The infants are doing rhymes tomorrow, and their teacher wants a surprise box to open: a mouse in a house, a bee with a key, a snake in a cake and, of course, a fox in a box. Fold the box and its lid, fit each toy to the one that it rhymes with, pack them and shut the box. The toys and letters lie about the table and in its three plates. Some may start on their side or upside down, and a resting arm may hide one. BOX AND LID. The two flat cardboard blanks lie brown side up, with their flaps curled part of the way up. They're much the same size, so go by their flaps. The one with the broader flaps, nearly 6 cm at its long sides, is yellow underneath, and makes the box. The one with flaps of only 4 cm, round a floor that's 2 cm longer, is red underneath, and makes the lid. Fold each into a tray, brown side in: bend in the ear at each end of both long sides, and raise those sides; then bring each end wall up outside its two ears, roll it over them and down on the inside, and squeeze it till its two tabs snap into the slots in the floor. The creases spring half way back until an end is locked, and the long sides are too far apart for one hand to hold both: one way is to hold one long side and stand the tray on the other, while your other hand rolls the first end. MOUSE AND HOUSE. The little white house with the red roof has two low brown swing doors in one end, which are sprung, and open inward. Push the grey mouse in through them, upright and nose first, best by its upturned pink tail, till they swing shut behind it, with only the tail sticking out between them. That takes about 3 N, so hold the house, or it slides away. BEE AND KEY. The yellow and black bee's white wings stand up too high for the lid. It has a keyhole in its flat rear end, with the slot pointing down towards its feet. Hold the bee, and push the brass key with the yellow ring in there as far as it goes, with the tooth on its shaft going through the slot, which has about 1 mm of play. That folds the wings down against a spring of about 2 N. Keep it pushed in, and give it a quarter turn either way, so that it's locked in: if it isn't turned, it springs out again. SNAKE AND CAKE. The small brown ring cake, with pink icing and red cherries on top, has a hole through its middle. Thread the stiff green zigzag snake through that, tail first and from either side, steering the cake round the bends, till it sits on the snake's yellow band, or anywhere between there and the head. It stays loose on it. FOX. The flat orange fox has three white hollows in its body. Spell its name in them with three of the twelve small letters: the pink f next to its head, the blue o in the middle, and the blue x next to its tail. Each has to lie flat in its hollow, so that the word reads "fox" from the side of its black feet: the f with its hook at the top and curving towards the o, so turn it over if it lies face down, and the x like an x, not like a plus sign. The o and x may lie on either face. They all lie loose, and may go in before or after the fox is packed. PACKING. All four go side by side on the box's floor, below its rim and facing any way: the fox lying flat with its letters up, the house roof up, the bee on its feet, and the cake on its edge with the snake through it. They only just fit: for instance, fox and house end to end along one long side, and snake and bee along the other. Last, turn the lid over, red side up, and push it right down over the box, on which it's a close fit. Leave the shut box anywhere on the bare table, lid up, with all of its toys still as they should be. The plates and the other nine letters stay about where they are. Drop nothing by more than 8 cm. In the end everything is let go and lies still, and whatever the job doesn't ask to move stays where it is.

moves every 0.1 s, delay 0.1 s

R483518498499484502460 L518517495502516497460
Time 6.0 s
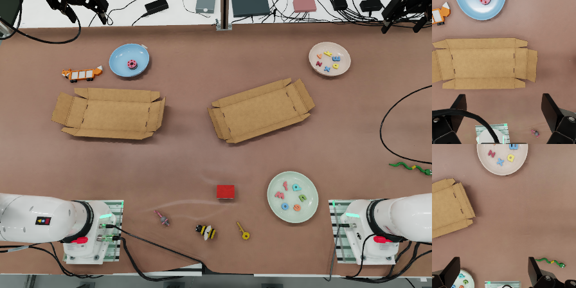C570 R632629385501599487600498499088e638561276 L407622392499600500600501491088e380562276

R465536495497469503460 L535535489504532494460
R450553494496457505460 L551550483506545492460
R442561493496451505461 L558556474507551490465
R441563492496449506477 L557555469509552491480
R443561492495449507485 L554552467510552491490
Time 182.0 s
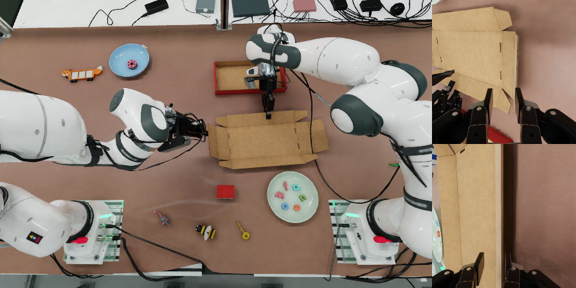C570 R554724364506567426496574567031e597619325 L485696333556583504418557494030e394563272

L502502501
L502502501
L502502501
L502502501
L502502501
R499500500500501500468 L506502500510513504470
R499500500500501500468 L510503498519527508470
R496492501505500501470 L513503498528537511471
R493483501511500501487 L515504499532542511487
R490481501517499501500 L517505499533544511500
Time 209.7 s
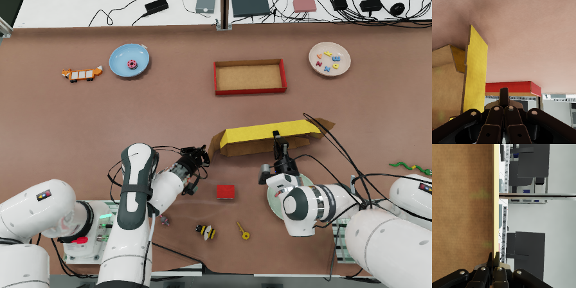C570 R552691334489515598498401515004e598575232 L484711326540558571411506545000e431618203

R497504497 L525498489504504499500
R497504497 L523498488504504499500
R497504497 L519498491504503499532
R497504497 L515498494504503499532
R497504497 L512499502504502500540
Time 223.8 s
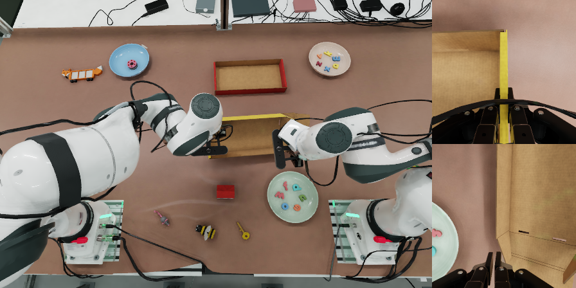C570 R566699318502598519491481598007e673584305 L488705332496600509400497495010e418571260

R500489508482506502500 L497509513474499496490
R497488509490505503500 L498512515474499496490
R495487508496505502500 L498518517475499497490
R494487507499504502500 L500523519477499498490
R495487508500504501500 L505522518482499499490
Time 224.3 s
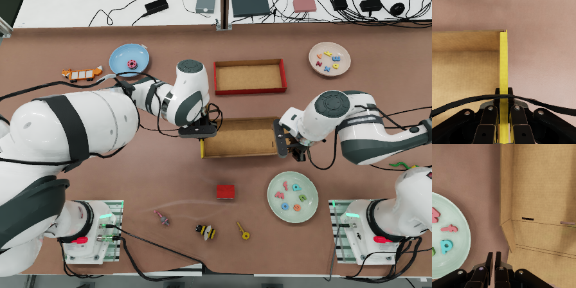C570 R567699317502600500493500600007e678590308 L480707333500597476400499496010e419574272

R495488509500504501500 L508522517485499499490
R495488509501504501500 L511519514486499498490
R496490508501503501500 L511516513487499498490
R499494504 L510514513488499498490
R501498502 L509513513489499498490e515526528
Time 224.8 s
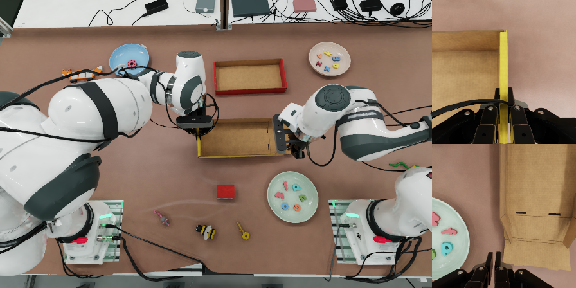C570 R566696319500600499496501600007e678590308 L478713336500591460400498497010e426581280

R502500500 L509514511492499498490e513523523
R502501500 L510515510494499498490
R502501500 L510515508496498498490
R502501500 L511512507496498498490
R502501500 L511509507497498498490
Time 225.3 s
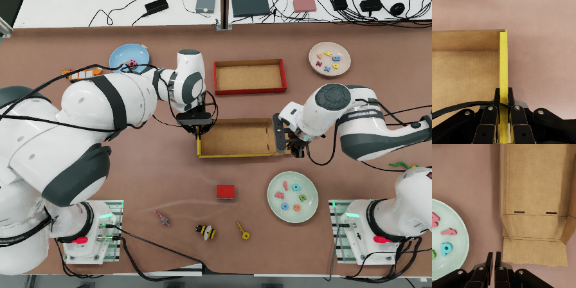C570 R565696320500600500496500600007e678590308 L477716337500589454400499497010e427584285

R502501499 L512507508497498498490
R502501499 L511506508497498498490
R501501499 L511506508497498498490
L511506508497498498490
L510506509
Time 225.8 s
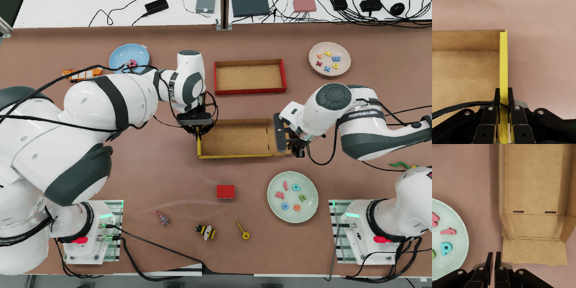C570 R566696320501600500497500600007e678590308 L478717337501588453400499497010e428585285

L509505509
L507502506
L504499503
L502497501
L500497499
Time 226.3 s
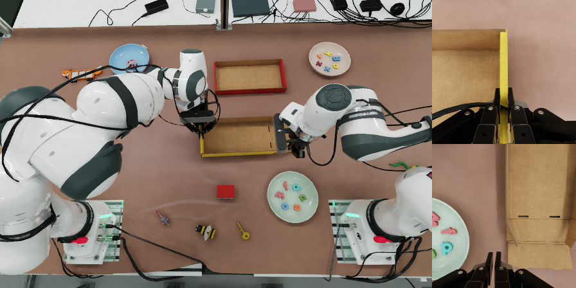C570 R566696319501600500497500600007e678590308 L480719339502588452400500496010e430589287

L499497498
L498497498
L498497498
L498497498
L498497498
L498497498
L498497498
L498497498
L498498498
L498500498
L498503498
L499506499
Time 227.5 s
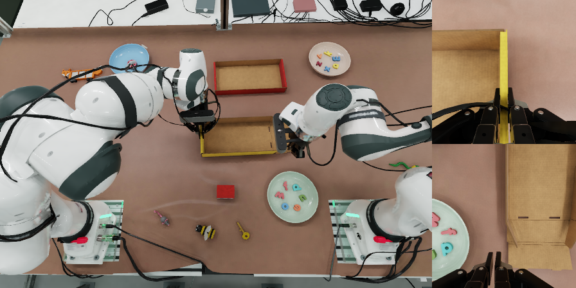C570 R566696319500600500497500600007e678590308 L480718339502587452400501496010e430588287

L499508499
L500510500
L501512500
L501511501
L502511502
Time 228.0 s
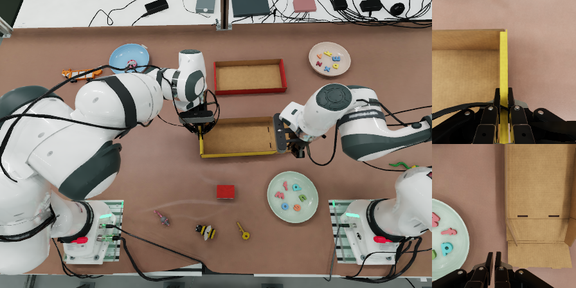C570 R566696319500600500497500600007e678590308 L479719338503587451400500495010e430588287

L502510503
L503510503
L503510503
L503510503
L502510503
L502509503
L502506503
L501504502
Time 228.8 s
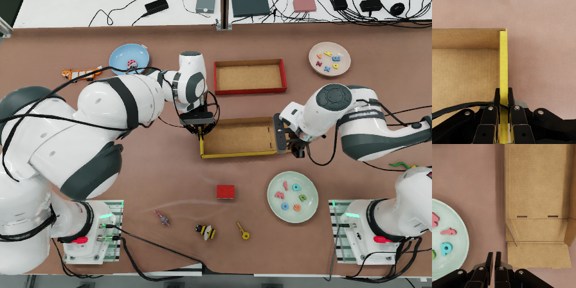C570 R566696320500600500497500600007e678590308 L480721338503588452400500495010e430589287

L501503502
L501502502
L501501502
L501501501
L501501501
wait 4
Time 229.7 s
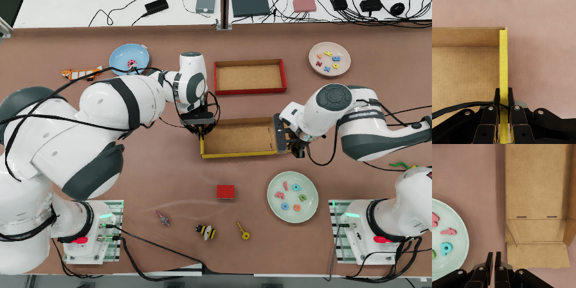C570 R566696320500600500497500600007e678590308 L480721339502588452400500496010e431589287

R500515499500500500492
R500530497500499500492
R500540496500499500493
R499547495
R497548496
R495539498e469498518
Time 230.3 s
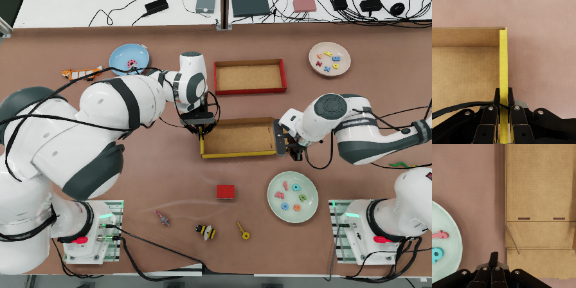C570 R567708319499600500496500600000e675590310 L480721339502588452400500496010e431589287

R495536500e469499517
R495533503
R494523514
R493514521
R491505528
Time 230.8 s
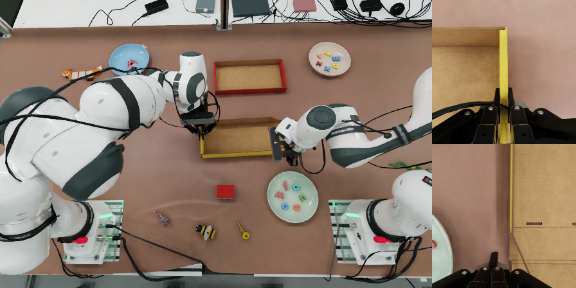C570 R567720319499600499496501600000e668590315 L480721339502588452400500496010e431589287

R491502530
R490501529
R489502527
R487502526
R486503525498498498500
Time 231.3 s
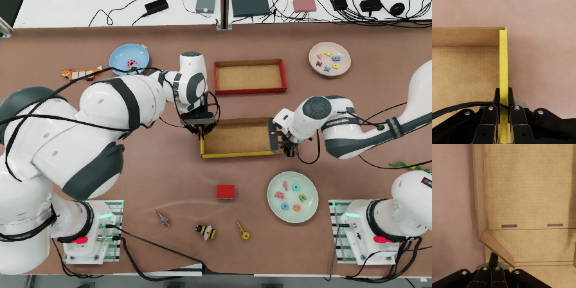C570 R566721329499600502498498600000e667591316 L480721339502588452400500496010e431589287

R490481523498498498500
R494460520497498498500
R497462527497498498500
R500471536497499498500
R503486542497499498500
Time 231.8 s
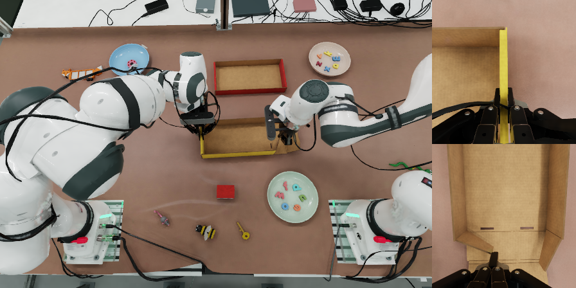C570 R563712339499600503497497600000e666590316 L480721339502588452400500496010e431589287

R503494544496499498500
R501498544495499499500
R498501543495499499500
R495512538494499499500
R491523533493498499500
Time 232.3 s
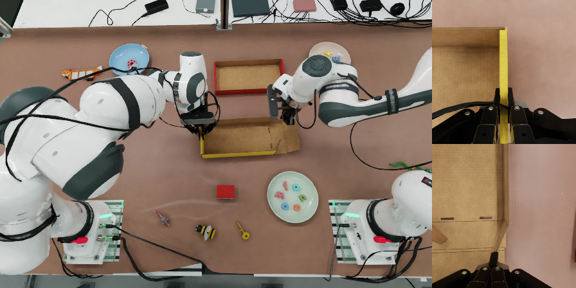C570 R566709358500600506497494600000e667591316 L480721339502588452400500496010e431589287

R489524519493498499500
R488531506493498500500
R489537497494498500500
R490530488495498500500
R489521481496498501500
